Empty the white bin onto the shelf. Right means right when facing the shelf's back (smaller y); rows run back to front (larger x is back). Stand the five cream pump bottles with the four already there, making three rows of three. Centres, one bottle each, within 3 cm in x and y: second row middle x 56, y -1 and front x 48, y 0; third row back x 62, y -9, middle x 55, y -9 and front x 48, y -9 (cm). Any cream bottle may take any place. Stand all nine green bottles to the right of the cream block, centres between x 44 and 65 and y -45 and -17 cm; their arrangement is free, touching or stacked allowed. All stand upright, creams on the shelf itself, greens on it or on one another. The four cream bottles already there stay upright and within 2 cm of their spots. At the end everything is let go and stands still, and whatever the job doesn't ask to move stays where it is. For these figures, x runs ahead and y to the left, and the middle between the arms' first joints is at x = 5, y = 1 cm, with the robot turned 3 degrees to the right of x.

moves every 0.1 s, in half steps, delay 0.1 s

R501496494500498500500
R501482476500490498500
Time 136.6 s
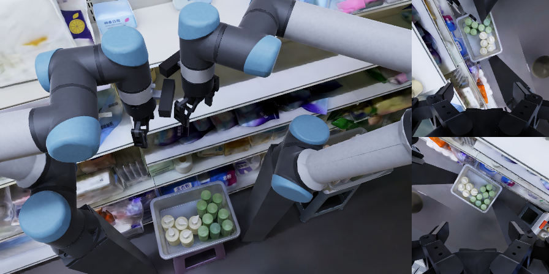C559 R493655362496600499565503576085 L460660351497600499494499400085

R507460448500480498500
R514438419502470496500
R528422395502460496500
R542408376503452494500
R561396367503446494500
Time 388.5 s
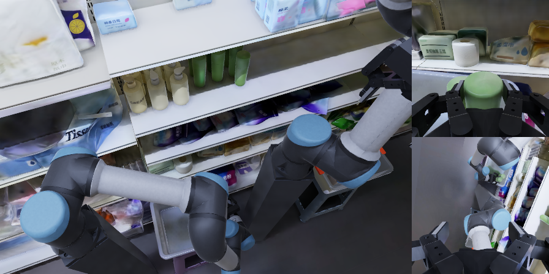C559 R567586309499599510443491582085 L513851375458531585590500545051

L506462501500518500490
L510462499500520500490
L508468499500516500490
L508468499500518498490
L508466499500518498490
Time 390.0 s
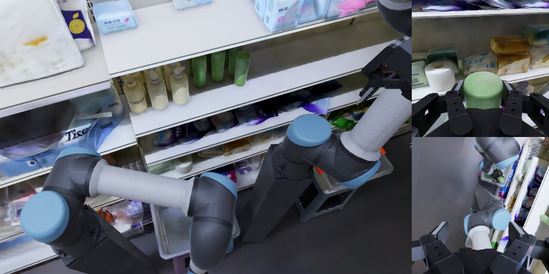C559 R567586309499599510443491582085 L514830375495531595600500505051

L504462499500520500490
L502464498502520500490
L500470500500516500490
L500472500502516500490
L500470500502518502490
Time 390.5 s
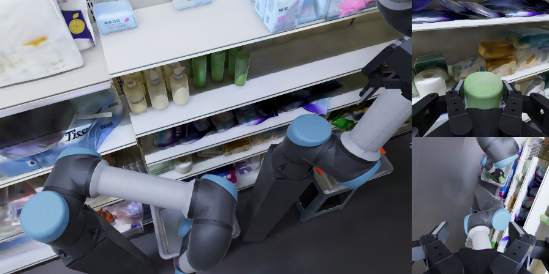C559 R567586309499599510443491582085 L514822375509532594600499491051

L500468500502520502490
L498466500500520500490
L498472502500516500490
L496484501502510500490
L496496501
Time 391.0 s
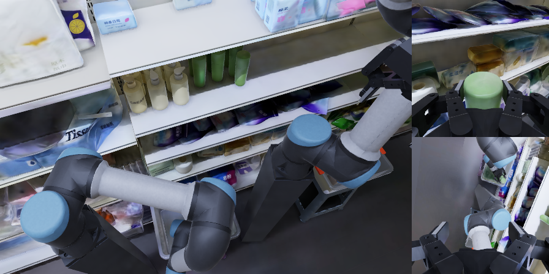C559 R567586309499599510443491582085 L515816375522531592597500477051

hold
hold
hold
L506492503
L525468509498498502490
L554430519
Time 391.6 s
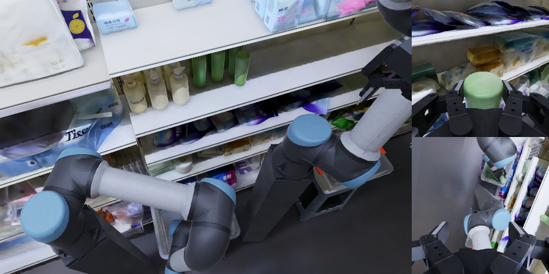C559 R567586309499599510443491582085 L515815375522531593597500477051

L581386532496496501490
L595348548496496499490
L598312567494496499490
L592280584494496499490
L576254598
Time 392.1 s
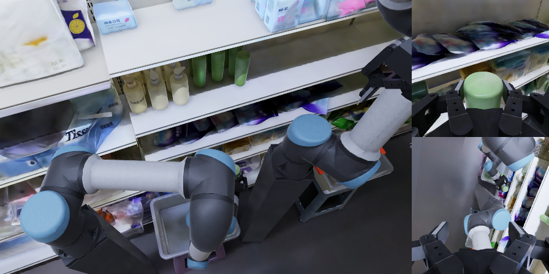C559 R567586309499599510443491582085 L535780387519535592598500480051

L551238607
L524230612
L498234611502500498490
L477248602504500499490
L462274590506500499490
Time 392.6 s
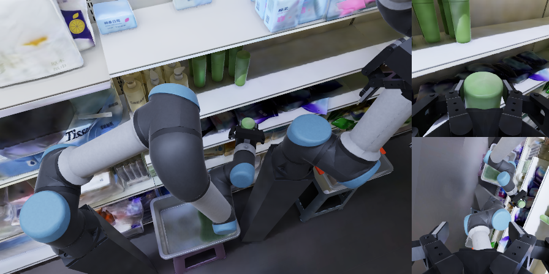C559 R567586309499599510443491582085 L540721412518534592598500481051

L454308573
L457352555504500499490
L470406532
L486456514
L496486503
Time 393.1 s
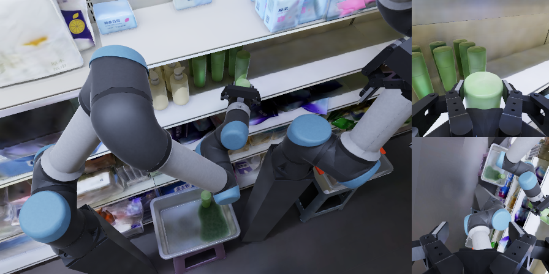C559 R567586309499599510443491582085 L532692423518531593598500481051

L498496500
L500496500
L500496500
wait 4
L488502543500496500490
L454510637498484500490
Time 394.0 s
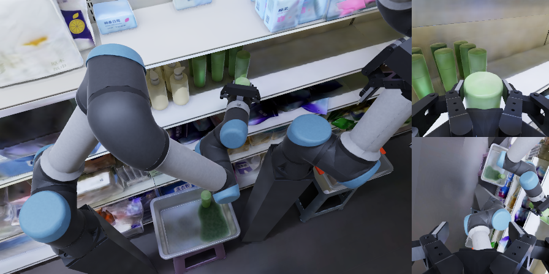C559 R567586309499599510443491582085 L532691424518531593598500481051

L414518719496474498490
L409518706496476498490
L446514610498488500490
L484508530
L500508498
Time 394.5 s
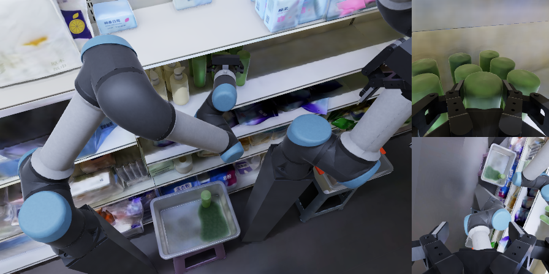C559 R567586309499599510443491582085 L518693457506533594600498494051

L502506498
L502506498
L502506498
L500504500
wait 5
L500508500
L500514500
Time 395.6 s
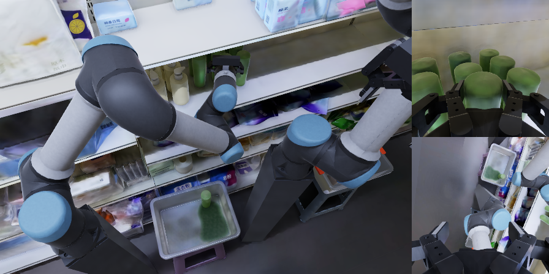C559 R567586309499599510443491582085 L518694457506533594600499494051

L500516500
L500512500
L500510500
L500508500
L502506500
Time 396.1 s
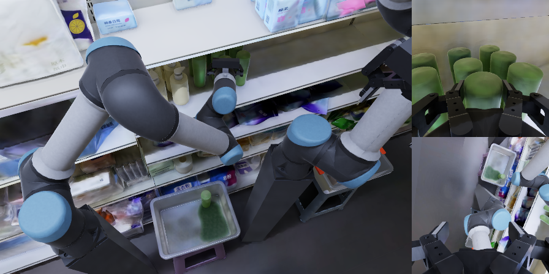C559 R567586309499599510443491582085 L518697457506533594600499494051

L502504500500500500515
L502504500500500500515
L500504500500500500515
L500504500500500500509
L501492492
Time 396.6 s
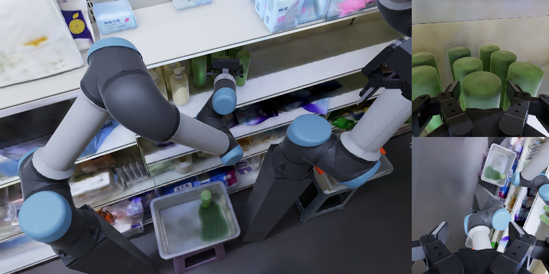C559 R567586309499599510443491582085 L518697457506533594600499494066

L500484484
L499474478
L497474479
L498480488
L499488494
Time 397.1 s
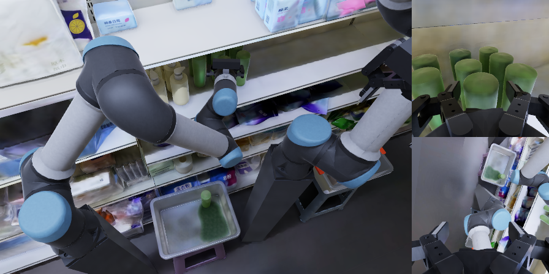C559 R567586309499599510443491582085 L518694453506533594600499494066

L498494500
L498494500
L498494500
L498494500
L498496500
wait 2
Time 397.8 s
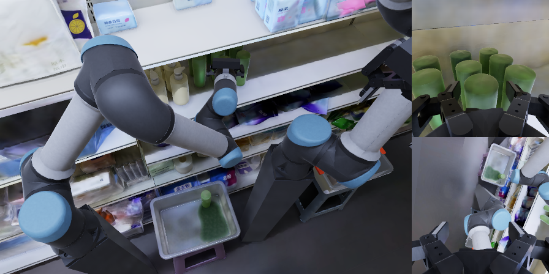C559 R567586309499599510443491582085 L518693453506533594600499494066

hold
L507502465498500502500
L517508385
L519508319
L511502332502500500500
L505498412
L503498476
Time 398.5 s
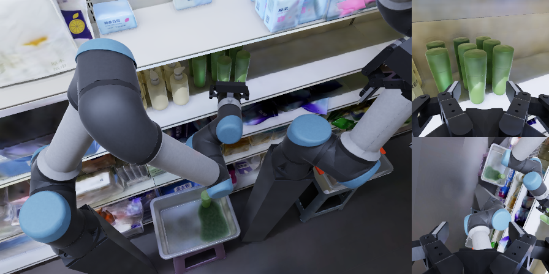C559 R567586309499599510443491582085 L520694425505533594600500494066

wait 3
L506510497
L518536488
L536574474496500499500
L554614458494500499500
L564650444494500501500
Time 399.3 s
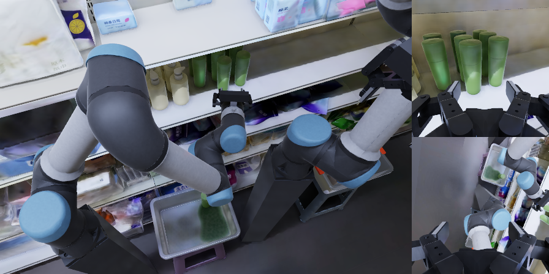C559 R567586309499599510443491582085 L526705421505535594600499495066

L568682428494502501500
L561710415494500501500
L549732401
L530750393496500501500
L506758388
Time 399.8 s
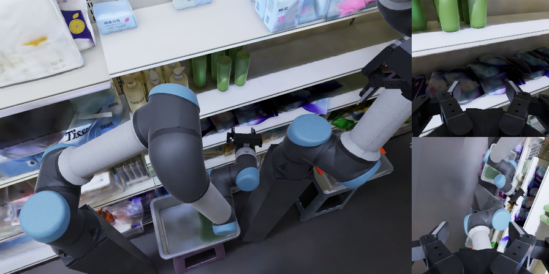C559 R567586309499599510443491582085 L538752401505539592600500494066

L482762389
L457758394502500500500
L432748403504500501500
L410732414506500501500
L396712428508502501500
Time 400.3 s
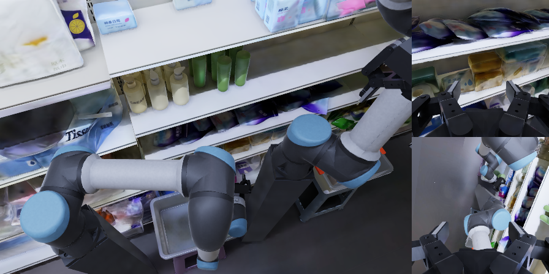C559 R567586309499599510443491582085 L528809378505538592600500494066

L388688445508504501500
L388660460508504499500
L392632474508502499500
L407602484506502499500
L426574493506502501500
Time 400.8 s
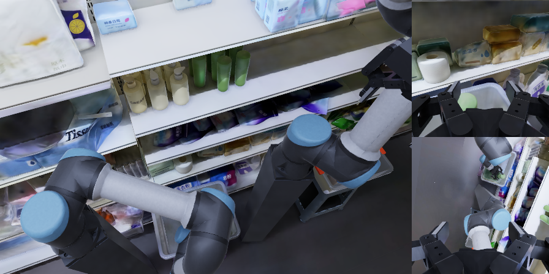C559 R567586309499599510443491582085 L504844369507532594600500492066

L454544496
L478520497
L494506499
L496504499
L496504501
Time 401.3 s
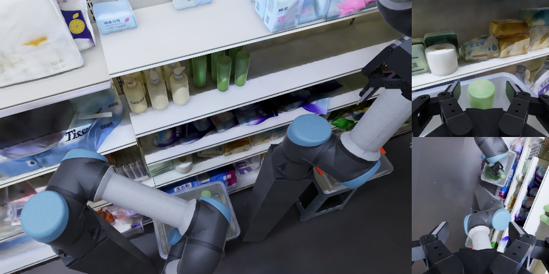C559 R567586309499599510443491582085 L498850368508531595600500492066

L496502501
L496502501
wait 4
L504502501500486500500
L510504501500472498500
L514504500500462498500
L516504500500460498500
L516510502500464498500
L515514506498468498500
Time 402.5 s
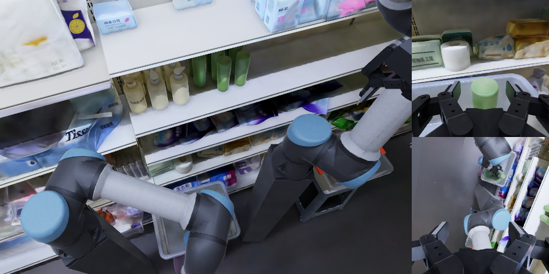C559 R567586309499599510443491582085 L500852369483530594598501518066

L509520509498482498500
L503522510498490500500
L500526512
L500526514
L498524516
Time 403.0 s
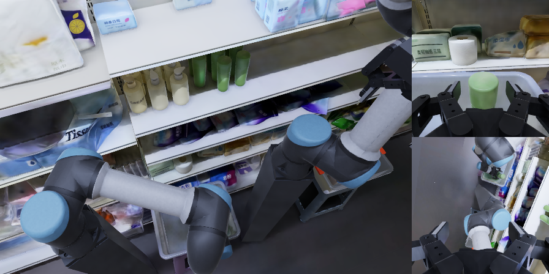C559 R567586309499599510443491582085 L501857371475531592597500526066

L496520518
L496516518
L495514520
L495510520
L495510520
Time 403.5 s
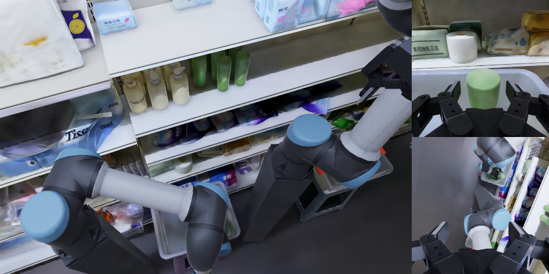C559 R567586309499599510443491582085 L500861375475531592597500526066

L495506520
L496506518
L496502516
L496502514
L499502508500500500460
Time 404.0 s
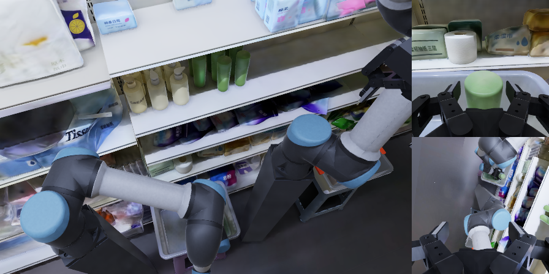C559 R567586309499599510443491582085 L499862379475531592597500526066

L499502504500500500460
L500500500500500500460
L500500502500500500460
L500500500500500500460
L500500500500500500460
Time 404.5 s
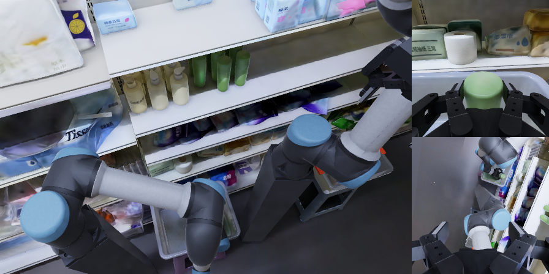C559 R567586309499599510443491582085 L499862379475531592597500526051

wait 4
L500492500
L500484500
L500472500
L504468501
L506464499
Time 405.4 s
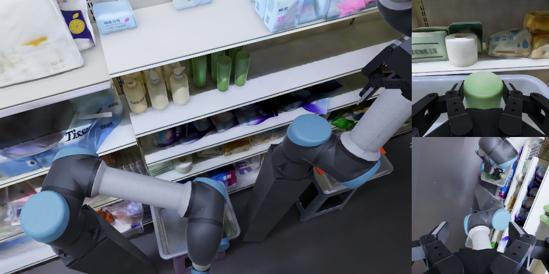C559 R567586309499599510443491582085 L498858379475531592597501526051

L506464499
L506462499
L506464501
L508464499500506498490
L508464499500510498490
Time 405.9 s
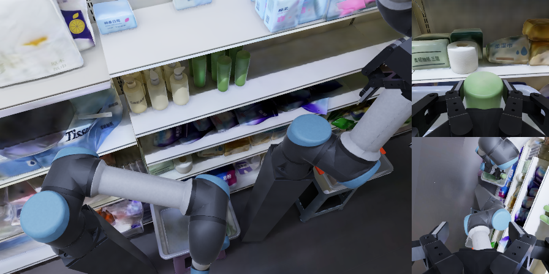C559 R567586309499599510443491582085 L498851379476531592597501525051

L508462499500514498490
L508462501500514500490
L508462499500514500490
L510470499502512500490
L510470499502512498490
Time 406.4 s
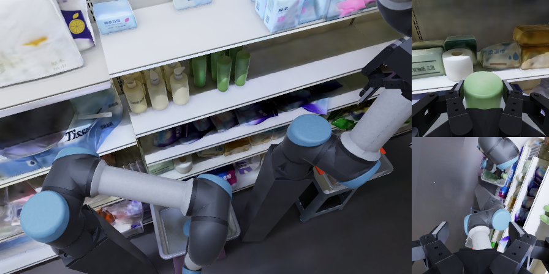C559 R567586309499599510443491582085 L498844379485531594599501515051

L510466499500512498490
L506462499500514500490
L508462499500514500490
L508462499500514500490
L508468499500512498490
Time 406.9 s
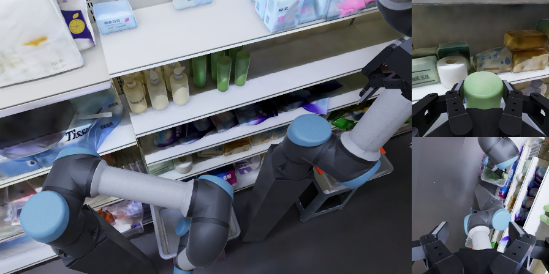C559 R567586309499599510443491582085 L498837380495531595600501506051

L508468497500512498490
L506468499502512498490
L504464499502514500490
L504462499502514500490
L504464499500514500490
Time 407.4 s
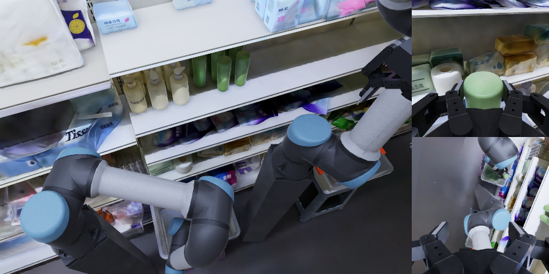C559 R567586309499599510443491582085 L499830379504531595600500496051

L502472500500510500490
L502484500500506502490
L500494500
hold
hold
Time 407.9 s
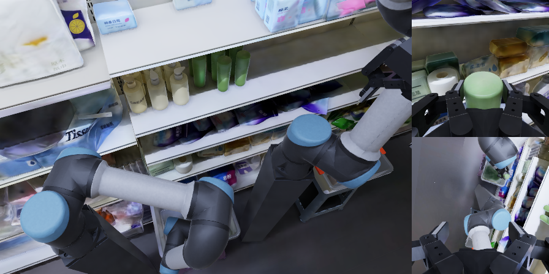C559 R567586309499599510443491582085 L499827379508532595600500491051

hold
L508490501
L526468503
L553436511498500500490
L578398518496500499490
L595362528494500499490
L602328537494500499490
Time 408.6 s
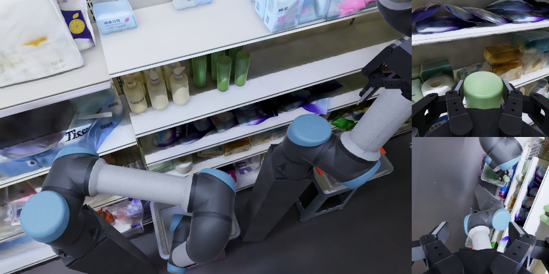C559 R567586309499599510443491582085 L511811382508533594600501491051

L600298551494500499490
L589272564
L571252574496502499490
L548240579
L522236581498504498490
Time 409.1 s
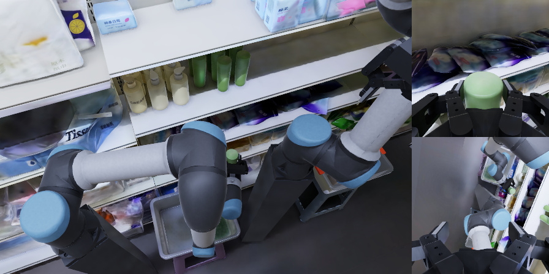C559 R567586309499599510443491582085 L529760396509536593599501490051

L496240582502504496490
L474254577504506499490
L459276569506504499490
L450302558506504499490
L448336546506502499490
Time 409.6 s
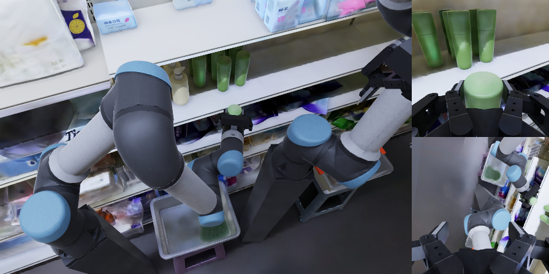C559 R567586309499599510443491582085 L524707413512533593599500487051

L456378533
L471426521502500498490
L487466508
L496490501
L500496500
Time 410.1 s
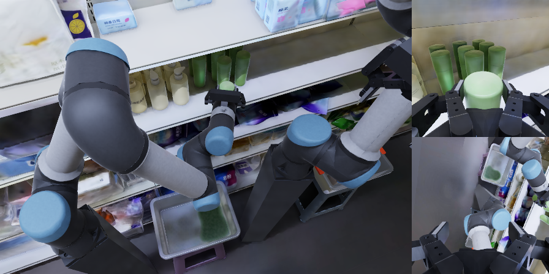C559 R567586309499599510443491582085 L518691417513531594599500486051

L500496502
L500496502
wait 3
L492502519
L469512569496500499490
L438522625
L411526660494500499490
L404522653
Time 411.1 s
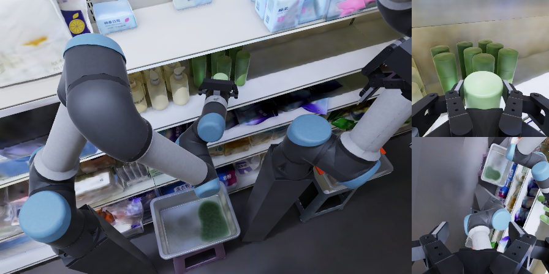C559 R567586309499599510443491582085 L508693435514533593599499486051

L426514609500500500490
L463508552
L492506513
L502506500
L502506500
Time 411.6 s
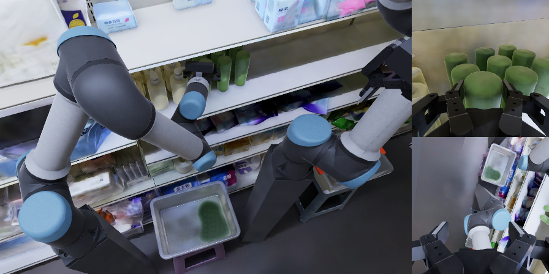C559 R567586309499599510443491582085 L499694449514533593599499486051

L502506500
L502506500
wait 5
L500508500
L500514500
L500516500
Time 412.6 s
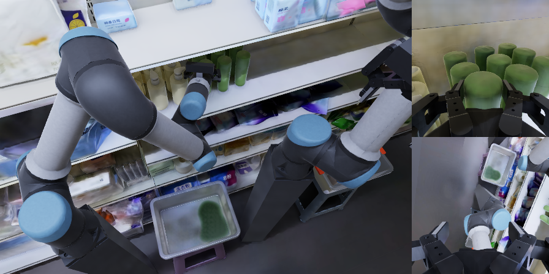C559 R567586309499599510443491582085 L499696449513533593599499486051

L500512500
L500510500
L500506500
L500504500
L500504500500500500515
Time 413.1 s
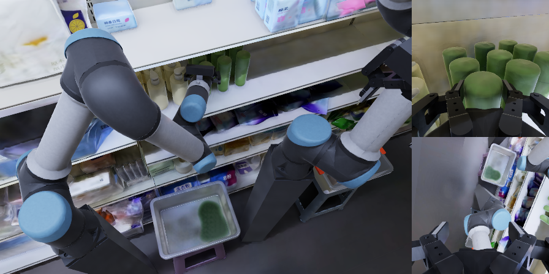C559 R567586309499599510443491582085 L499697449513533593599499486051

L500504500500500500515
L500504498500500500515
L500504498500500500509
L499494492
L496484485
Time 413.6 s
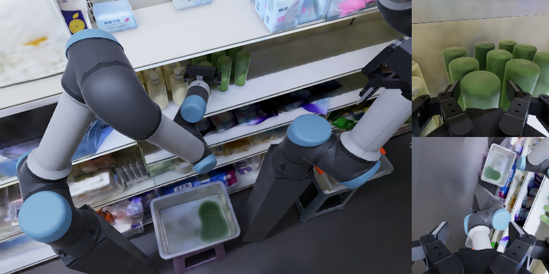C559 R567586309499599510443491582085 L499698449513533593599499486066

L497476479
L497474479
L498482486
L497490494
L496498498
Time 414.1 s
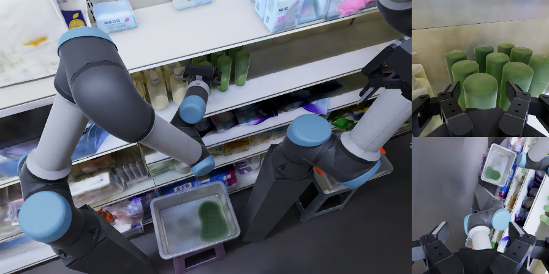C559 R567586309499599510443491582085 L499694446513533593599499486066

L496498498
L498498500
L500496500
hold
hold
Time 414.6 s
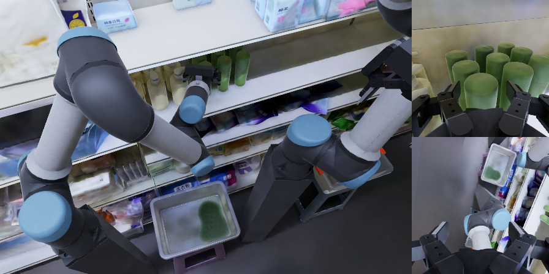C559 R567586309499599510443491582085 L499694445513533593599499486066

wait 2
L499502492
L500504472496498499500
L499506443492496499500
L498506417490492501500
L491508398492490501500
L480506387496490501500
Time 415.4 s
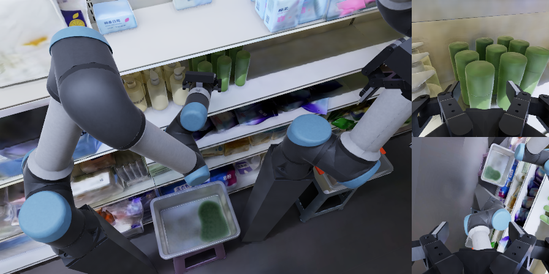C559 R567586309499599510443491582085 L498695432509538592600499491066

L469502383500490502500
L462496386504492502500
L459492396506494501500
L459490410510496499500
L461490428510498499500
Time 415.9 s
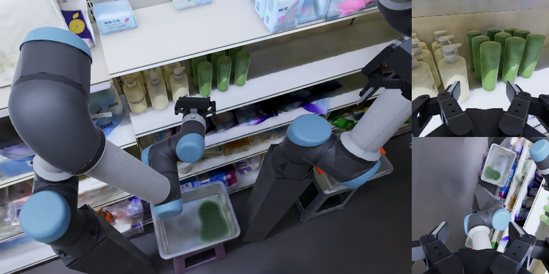C559 R567586309499599510443491582085 L489695407503536593600500497066

L468490448510500499500
L480494469506502499500
L494496487
hold
hold
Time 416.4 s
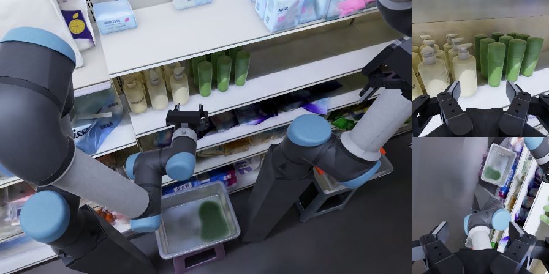C559 R567586309499599510443491582085 L485693400504531595600500496066

hold
hold
hold
hold
hold
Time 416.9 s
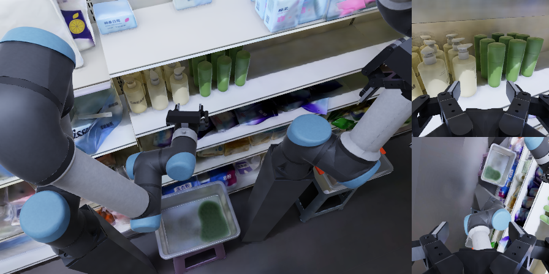C559 R567586309499599510443491582085 L485693400504531595600500496066

hold
hold
hold
hold
hold
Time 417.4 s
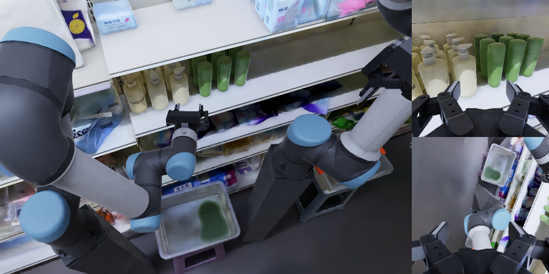C559 R567586309499599510443491582085 L485693400504531595600500496066

hold
hold
hold
hold
hold
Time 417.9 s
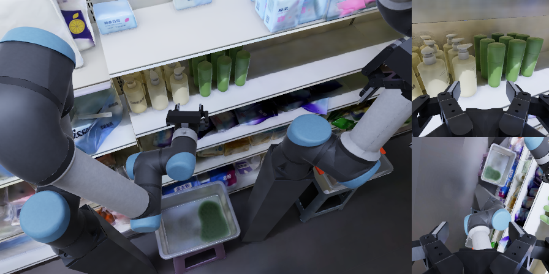C559 R567586309499599510443491582085 L485693400504531595600500496066

done
